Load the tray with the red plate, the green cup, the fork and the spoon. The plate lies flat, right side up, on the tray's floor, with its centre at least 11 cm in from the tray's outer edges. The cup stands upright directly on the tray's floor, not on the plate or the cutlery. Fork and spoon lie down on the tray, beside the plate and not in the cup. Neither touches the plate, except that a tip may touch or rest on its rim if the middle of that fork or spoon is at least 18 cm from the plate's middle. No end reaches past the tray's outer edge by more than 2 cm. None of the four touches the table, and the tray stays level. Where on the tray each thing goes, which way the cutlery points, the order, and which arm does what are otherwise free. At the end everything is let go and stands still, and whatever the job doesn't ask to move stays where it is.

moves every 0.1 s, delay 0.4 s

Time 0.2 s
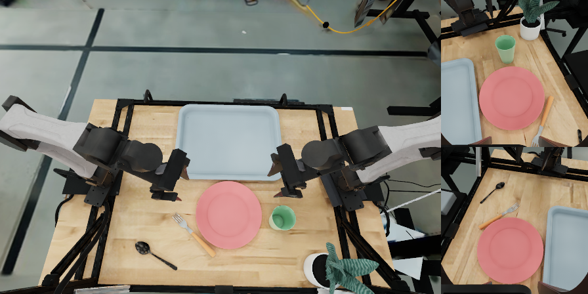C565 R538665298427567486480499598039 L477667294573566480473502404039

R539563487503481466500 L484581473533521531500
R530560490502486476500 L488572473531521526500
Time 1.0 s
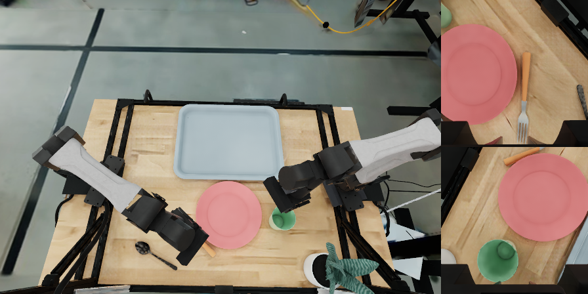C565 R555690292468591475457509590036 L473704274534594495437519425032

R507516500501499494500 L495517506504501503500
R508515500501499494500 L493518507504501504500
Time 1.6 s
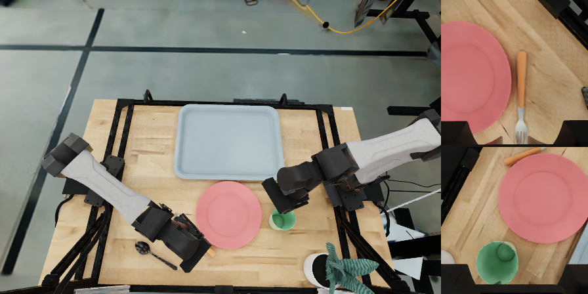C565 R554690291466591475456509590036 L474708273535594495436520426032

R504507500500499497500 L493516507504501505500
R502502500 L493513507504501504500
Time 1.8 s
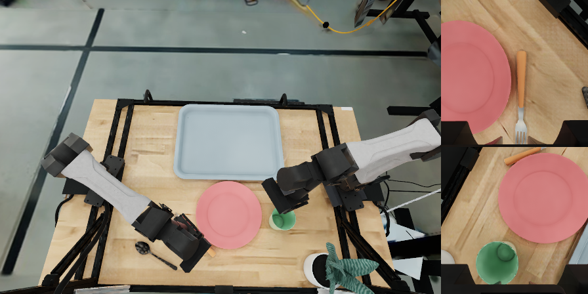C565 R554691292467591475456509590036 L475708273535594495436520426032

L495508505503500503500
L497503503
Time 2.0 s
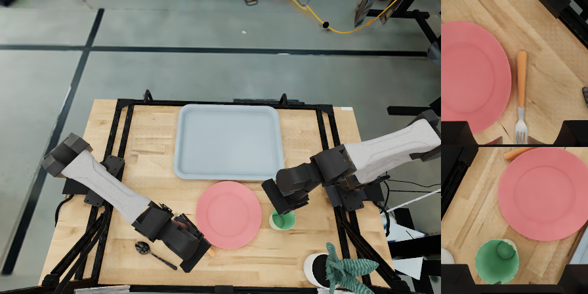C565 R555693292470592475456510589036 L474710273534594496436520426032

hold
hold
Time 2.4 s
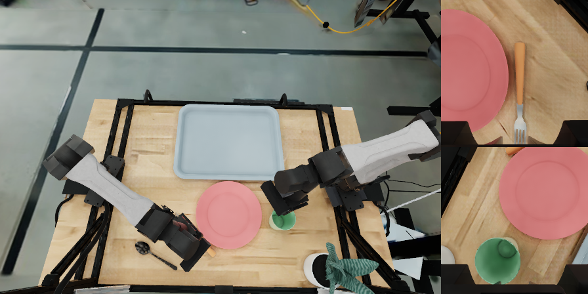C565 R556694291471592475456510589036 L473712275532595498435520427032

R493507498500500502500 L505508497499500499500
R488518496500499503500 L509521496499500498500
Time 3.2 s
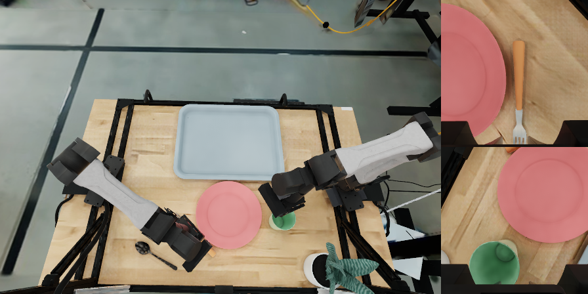C565 R554702291472593475455510589036 L474722275530595500435521427032

R490504497 L509502495498500497500
R493503498 L507502496498500497500
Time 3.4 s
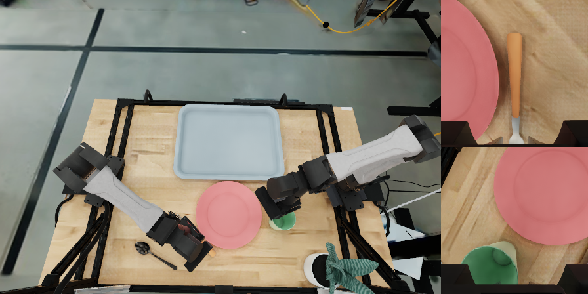C565 R554708291474593475455511589036 L473728275528596502434521427032

R495503499 L506502497
R496502499 L505501496
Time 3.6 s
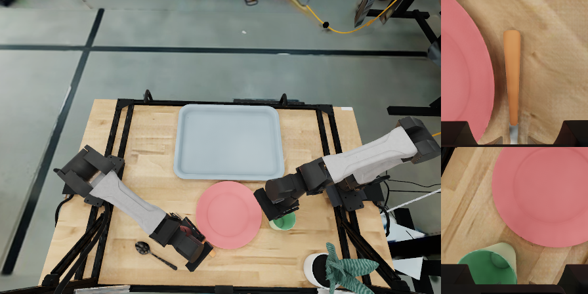C565 R553709290473593475455510589036 L474730275529596501435521427032

R497502499 L504501496
R497502499 L503501497
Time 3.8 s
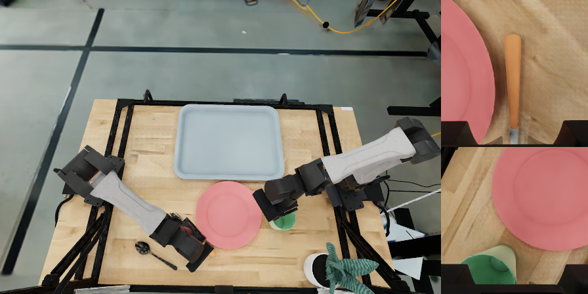C565 R553709290472593475455510589036 L474730274529596501435521427032

R497502499 L503501497
R498502500500501500464 L503501498
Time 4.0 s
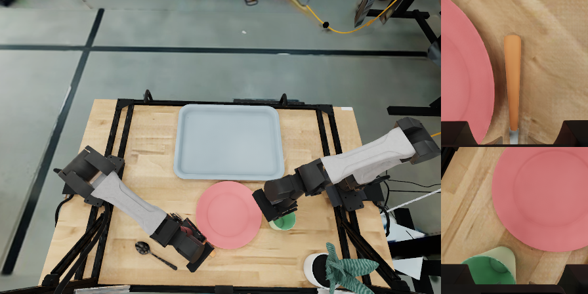C565 R552709290472593475455510589036 L475730274530595501435521427032

R498501500500501500464 L503501498
R499500501500501500478 L503501498499500499468
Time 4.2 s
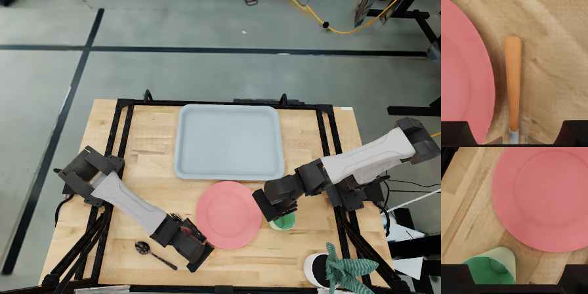C565 R552709290472592475455510588036 L475730274530595501435521427032

L502501498499500499468
L502501499499500500482
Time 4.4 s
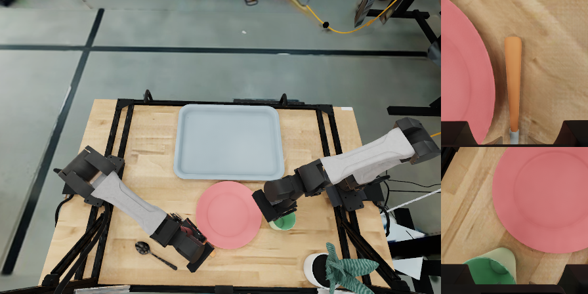C565 R552710290472592475454510588023 L475730274530595501435521427032

L501500499500500500491
L500500499500500500491
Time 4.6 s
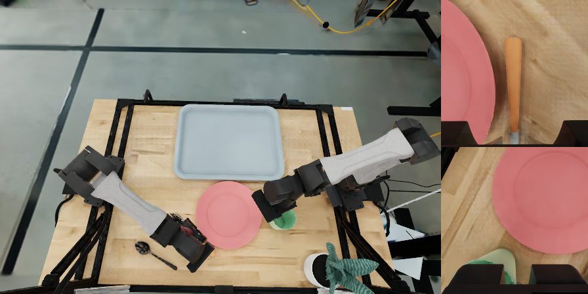C565 R552710290472592475454510588003 L475730274531595500435521427019

R500500500 L500500498500500500491
R502489501 L500488500
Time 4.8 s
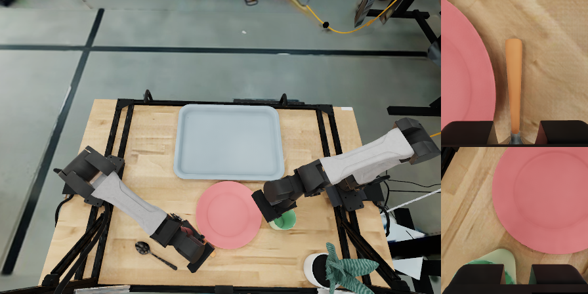C565 R552710290472592475454510588003 L475730274531595500435521427010

R504477501 L500475501
R503460501 L500458500
R500444500500500502497 L501442499499500499491
R497448499499500504497 L504445497497500497491
R500462500499500504497 L503455497497500496491
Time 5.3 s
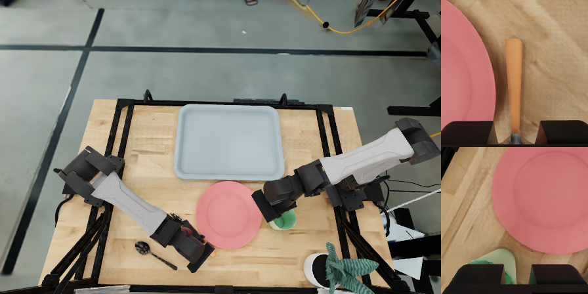C565 R553710290473593475455511589003 L475730274530595501435521427010

R506482502 L499473500
R508493502501500497497 L495485502500500501491
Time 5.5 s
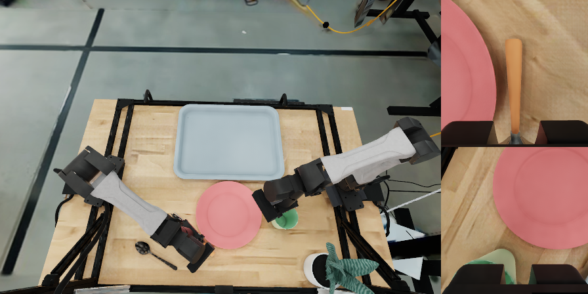C565 R552704290473593475455511589003 L475726274528596502435521427010

R505493501 L496487502
R502492500 L497488500
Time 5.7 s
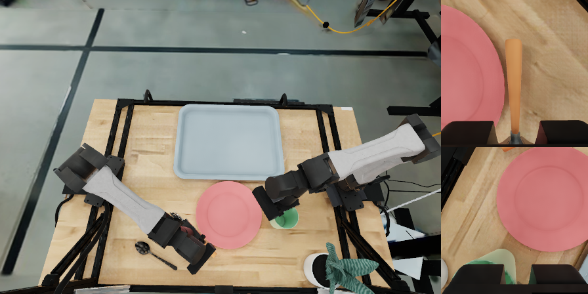C565 R550697289469592474454510589003 L477719273532595500435522427010

R500491500 L499487499
R499491500 L500486499
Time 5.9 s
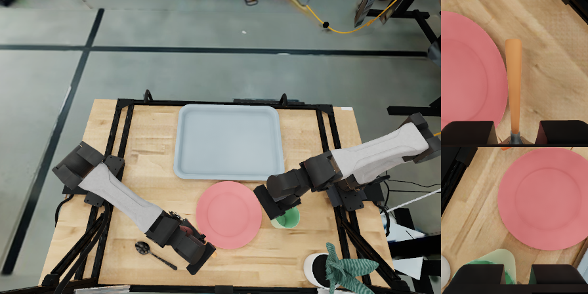C565 R551697290471592475455510589003 L476719273531595500435521427010

R498491499 L500486499
R498491499 L500486499
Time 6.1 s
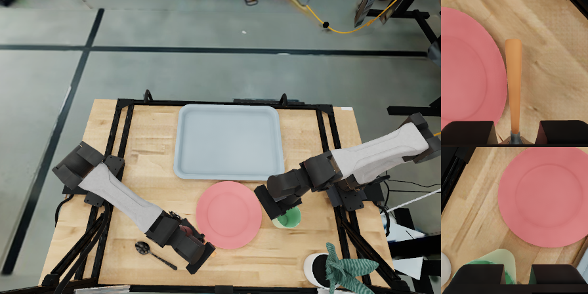C565 R552697290472593475455510589003 L475719274530595501435521427010

R498492499 L501486498
R500495500 L501486498
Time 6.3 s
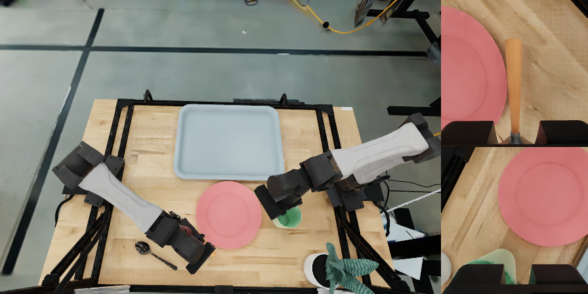C565 R552697290473593475455510589003 L475719274530595501435521427010

R501497500 L502486498
R501498500 L502488497
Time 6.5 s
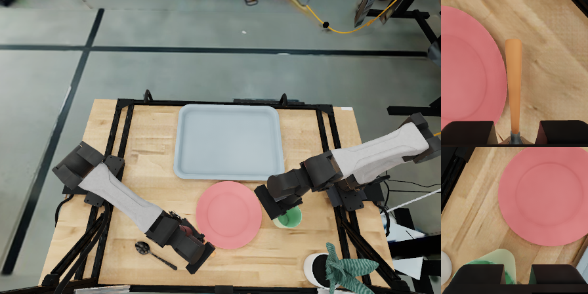C565 R552696290472593475455510589003 L475719274530595501435521427010

R500498500 L502490498
R499498500 L501495498
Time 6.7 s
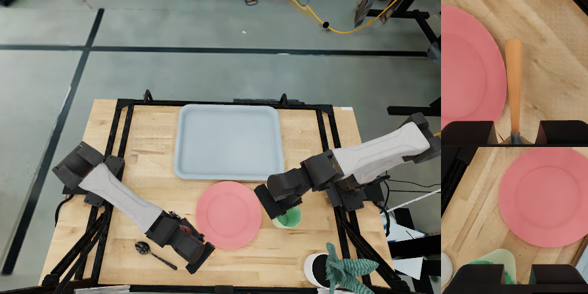C565 R552695290472593475455510589003 L475718274529596502435521427010

R499498500
R499498500
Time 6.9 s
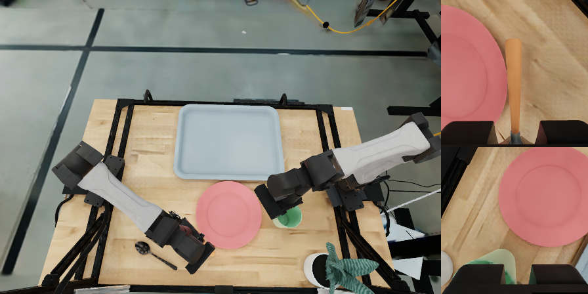C565 R552695290472593475455510589003 L475716274530595501435521427010

R499498500
hold
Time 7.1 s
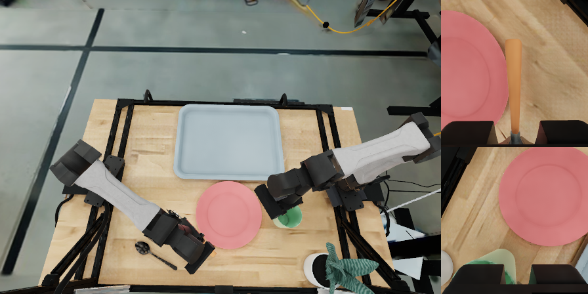C565 R552695290472593475455510589003 L476715273531595500435521427010

hold
hold
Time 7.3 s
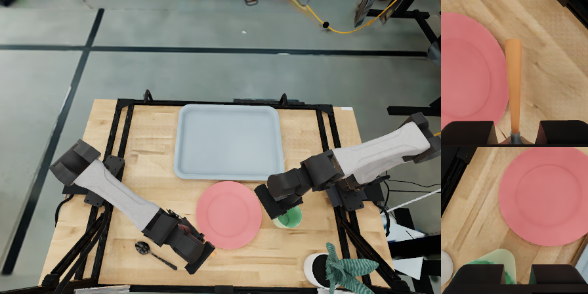C565 R552695290472593475455510589003 L476715273531595500435522427010

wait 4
R502503509500503499497 L497504510501495502491
R505506518500505498497 L495506519501490503491
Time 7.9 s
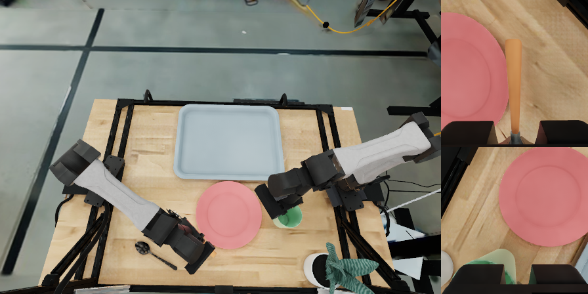C565 R552695290472593475455510589003 L476715273531595500435521427010

R507506537500512498497 L494506538500476505491
R509507553501517497497 L493504555500464506491
R511507569500523496497 L495501570500447506491
R511506577500526496497 L498497576499436505491
R510506582499527496497 L498496577500429504491
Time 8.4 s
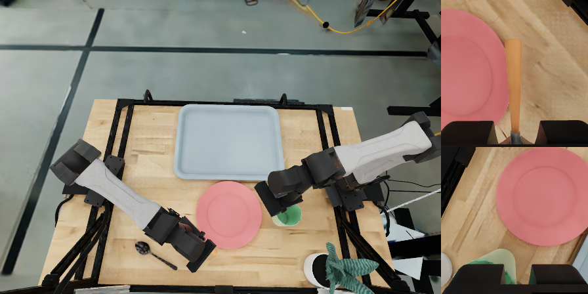C565 R551694294469592476460510591003 L476716277530595502441520422010

R508507582499526496497 L500494574502427503491
R507506580498523496497 L501495570503427502491
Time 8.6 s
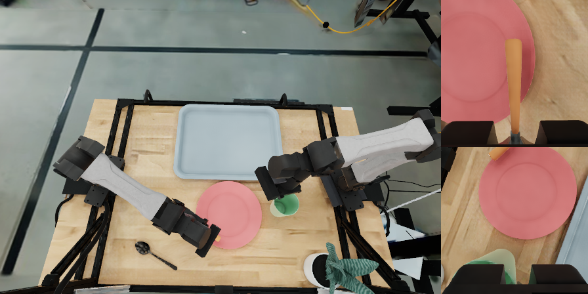C565 R551693305466592481473510596003 L476716287525596507460517410010

R504505579497522497497 L500499568504427504491
R503505579497519498497 L497504571505428505491
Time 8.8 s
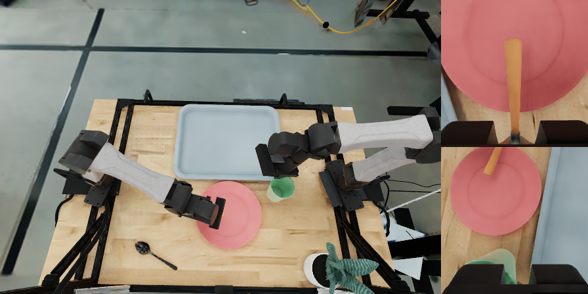C565 R551693321463592489492509599003 L476716301518597514494516401010

R505505578497518498497 L496505573506428506491
R505506578496515498497 L500508575507433504491
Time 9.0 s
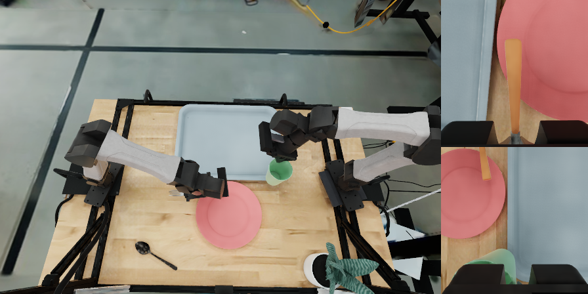C565 R553693335462592496509508599003 L478713312513597520531515406010

R504507577496514498497 L504510575508439502491
R503511575496511498497 L503521565507452502491
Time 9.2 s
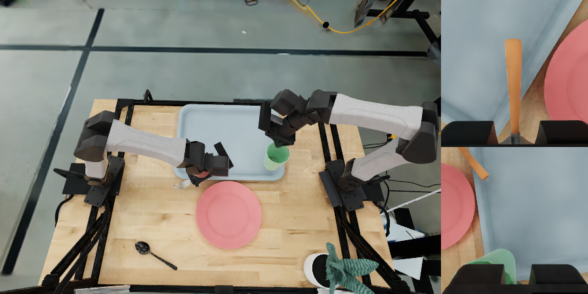C565 R553692350462592502524508597003 L480712324504597523564515424010

R503515572496510499497 L501530555505464503491
R500524564497507500497 L497543533503479504491
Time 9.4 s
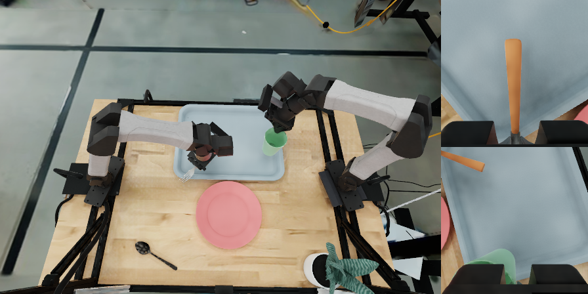C565 R554691364462592507535508593003 L480712337494597525586517453010

R498533558499506501497 L497550517502489504491
R499546532497502500497 L499540504502496503491
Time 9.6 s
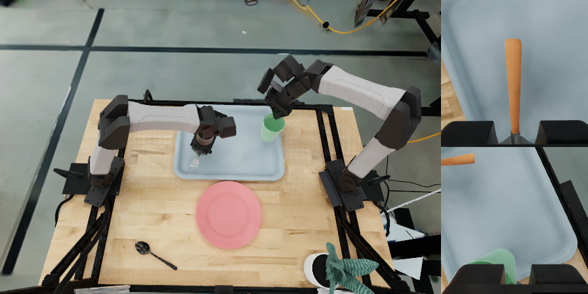C565 R554691382463592512545507589003 L482714352487596525597517485010

R499555513496499500497 L500529500
R498545500496498500497 L500518501502500501491
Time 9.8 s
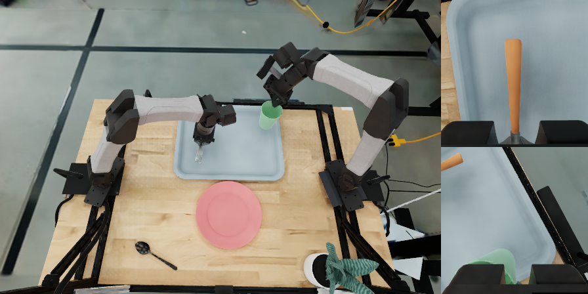C565 R554693394463592515551507586003 L482720357483596524598519497010

R498535495496497500497 L500513500
R496524496497497500497 L497514499502501502491
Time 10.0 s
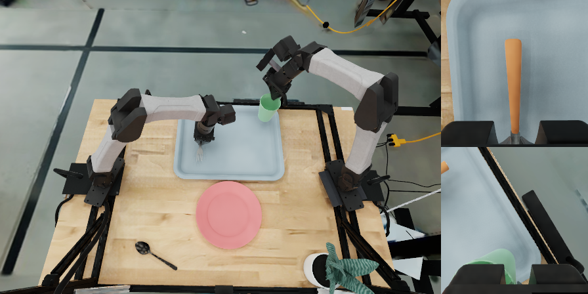C565 R554696399464592516553507585003 L481724358481596523598519498010

R496519497498497501497 L496513499501501503491
R498520495497498500497 L495512499501501503491
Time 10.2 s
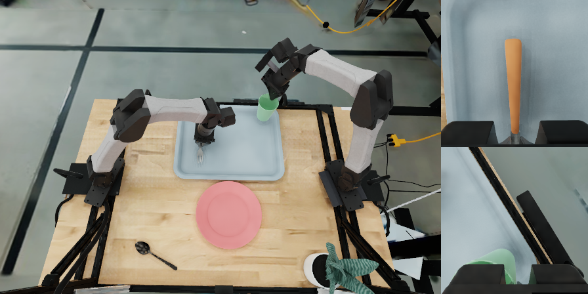C565 R554702400464592515553507585003 L482725358482596523598518499010

R500521494496498499497 L495511500501501503491
R501520493496498499497 L495511500501501503491
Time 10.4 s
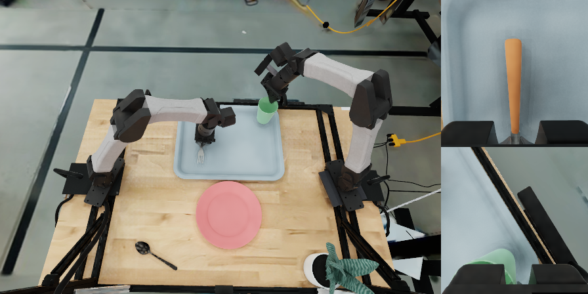C565 R554703400464592515553507585003 L483726358483596524598518499010

R500519493496498499497 L495511499501501503491
R501519493496498499497 L495511499501501503491
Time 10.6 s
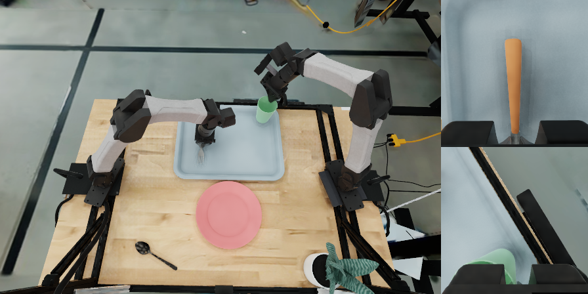C565 R554704401463592516553506585003 L482726358483596524598518499010

R501518493496498499497 L496509500501501503491
R501517493496498499497 L497507500501500503491
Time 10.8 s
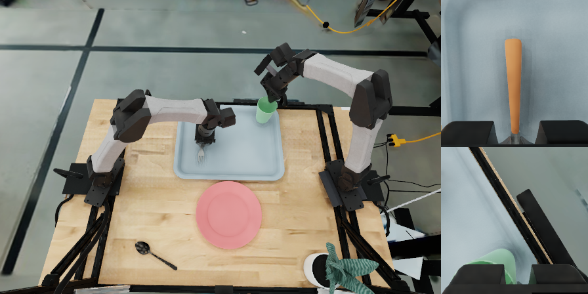C565 R554704401463592516553506585003 L483726358483596524598518499010

R500515494496498499497 L498505501
R499511496497499500497 L499503500
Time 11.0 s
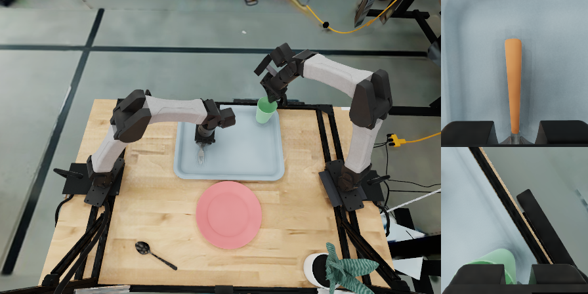C565 R554704400463592516553506585003 L482727358483596524598518499010

R499507498
R500503499
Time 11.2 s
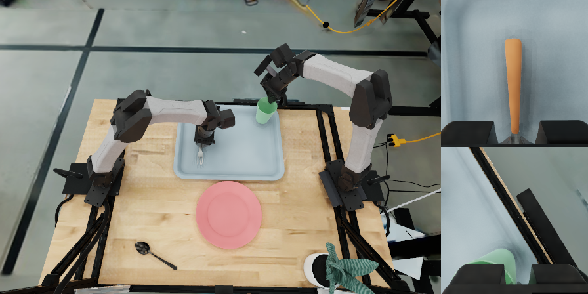C565 R554706400463592515552507585003 L482728358481595524598519498010

hold
hold
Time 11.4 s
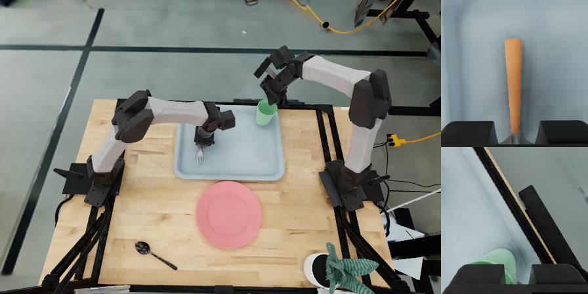C565 R554708399464592513552509585003 L481729358480595525598521498010

hold
hold
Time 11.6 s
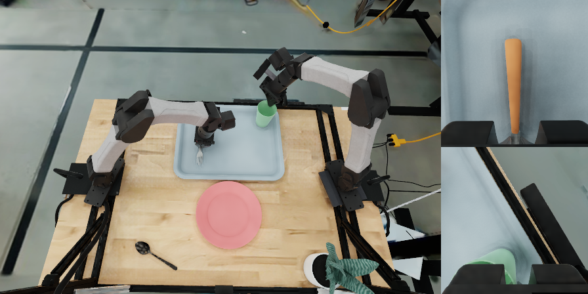C565 R554708399463592512551509585003 L481729358480595525598521498010

R500500500500500499530 L501499500500500500523
R500500500500500499530 L501499500500500499523
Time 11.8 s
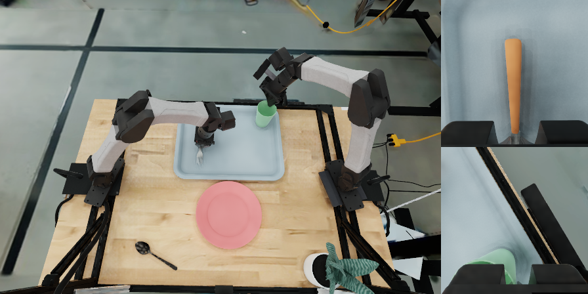C565 R554708399463592512551509585003 L481729358480595525598521498010

R501500500500500499525 L501499501500500499521
R501499500 L501499501
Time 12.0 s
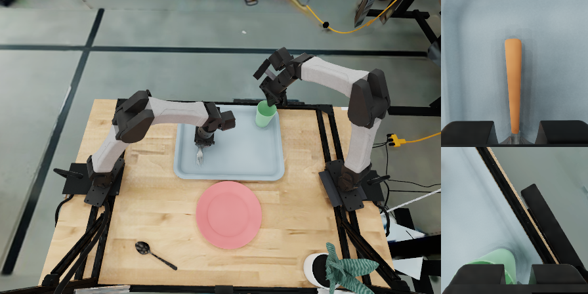C565 R554708399463592512551509585003 L481729358480595525598521499010

R502486499 L501485500
R503473497 L501471500500500499500
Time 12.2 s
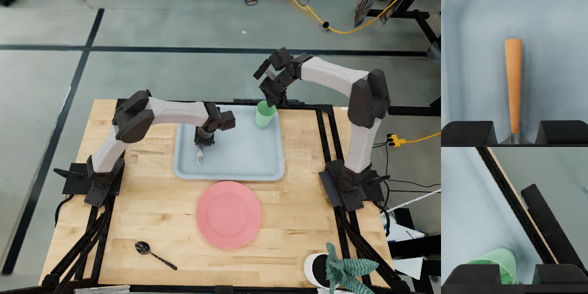C565 R554708399463592512551509585029 L481729358480595525598521499031

R502457499501500500500 L498465489499504499500
R500445502503501502500 L492464478498508499500
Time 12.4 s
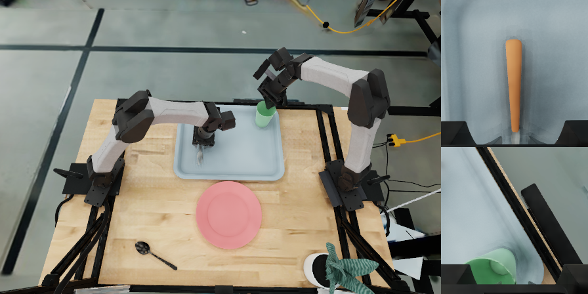C565 R554709399463592512551509585034 L481729358480595525598521499032

R497454487503505502500 L487467456497518496500
R496468470502510502500 L484470440496527493500
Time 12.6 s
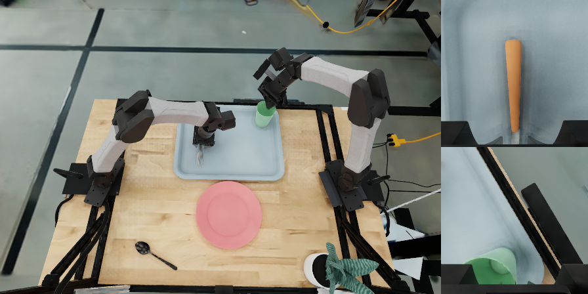C565 R554707398464593511551510585033 L482727358480595525598521499032

R495482446499518504500 L477475426494537493500
R492490434499525507500 L477479420493542492500
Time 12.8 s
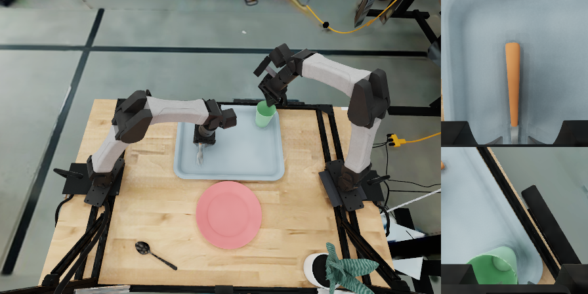C565 R553701400463592512551509585033 L482724356481595525598521497032

R490494429499533512500 L476482419492548492500
R486494430499539517500 L474483418491552492500
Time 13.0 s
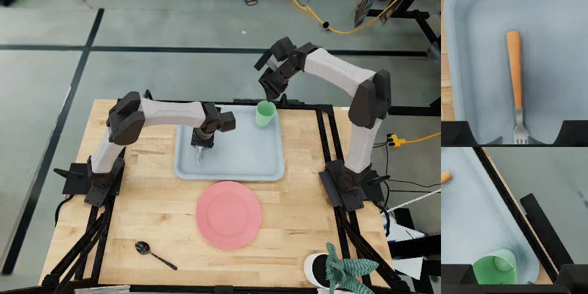C565 R552696397462591514553509584033 L478719347483595526597521485032

R484493431497543522500 L473484418491556493500
R481493433495545525500 L471484418491559493500
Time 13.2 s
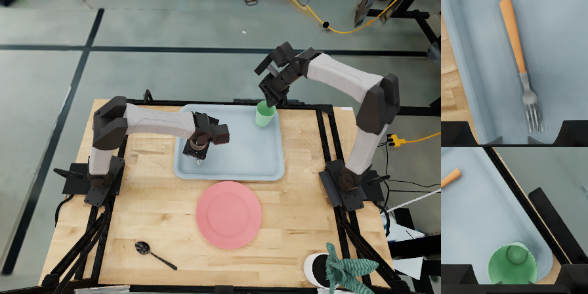C565 R552697384463592513558512580033 L473716334490596527592519464032

R480494433491544529500 L470484418491561494500
R479494432488542532500 L468485418491561494500
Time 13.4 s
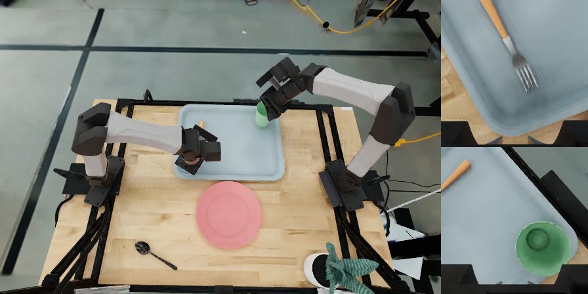C565 R552698369462591516568516571033 L468714320499597525579516441032

R480493431483538534500 L471482417491559493500
R479491429479534536500 L472480416490558493500
